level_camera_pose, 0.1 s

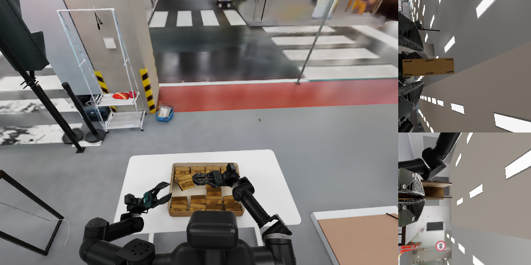R -41 890 506, -90 -38 -21, -23 0 97, 3. L -160 917 466, 83 -53 19, 25 4 -97, 49. Camera 1249, -1 72 69, 100 1 0
R490723377410462479477500597003 L460729367583447519525504403049

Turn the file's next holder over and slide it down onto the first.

R490723377410462479477500597000 L462728367581444519523500403049
